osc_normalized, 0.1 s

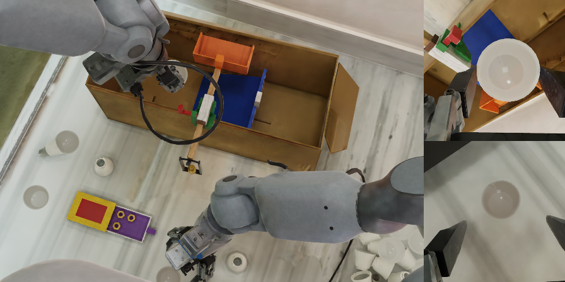R 154 74 81, -41 28 -87, 56 83 1, 83. L 493 189 304, 24 -11 -96, 64 77 7, 59. Camera 110 -14 1211, 29 9 -95, 30 -95 0

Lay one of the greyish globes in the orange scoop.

[0.002, 0.000, 0.005, 0.000, 0.000, 0.000, -0.66, 0.149, -0.084, 0.017, -0.052, -0.045, 0.045, -0.06]
